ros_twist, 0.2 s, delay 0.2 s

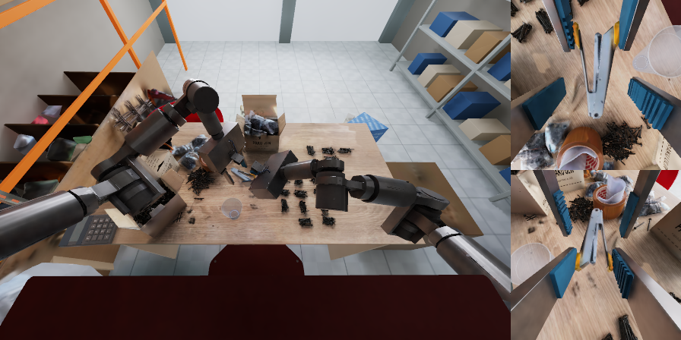R 364 20 115, 34 58 -74, 86 -50 0, 41. L 391 66 107, -17 -26 -95, -85 53 1, 74. Base. Head 0 57. Camera 63 1 634, 54 0 -84, 0 -100 0

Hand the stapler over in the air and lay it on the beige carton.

right_twist: {linear: {x: 0.000, y: 0.000, z: 0.000}, angular: {x: 0.00, y: 0.00, z: 0.00}}
right_gripper: {position: 0.000}
left_twist: {linear: {x: 0.009, y: 0.013, z: 0.016}, angular: {x: 0.01, y: 0.02, z: 0.03}}
left_gripper: {position: 0.033}
cmd_vel: {linear: {x: 0.000, y: 0.000}, angular: {z: 0.00}}
head: {pan: 0.00, tilt: 0.00}
